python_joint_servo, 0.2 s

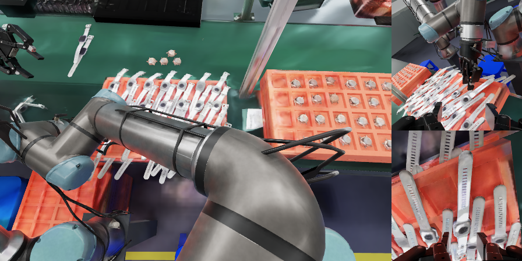R joints 151 -56 82 -119 -123 84, 353 302 114, 50 -23 -83, 41 91 -1, 42. L joints 112 -52 57 -37 -123 16, 480 487 261, -45 -77 -45, -58 64 -51, 64. Camera 76 -5 737, 39 1 -92, 1 -100 -1
right.servo_j([2.631, -0.973, 1.435, -2.082, -2.152, 1.469])
right.gripper.move(0.042)
left.servo_j([1.961, -0.914, 0.988, -0.638, -2.145, 0.280])
left.gripper.move(0.064)

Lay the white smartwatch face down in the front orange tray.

finish()
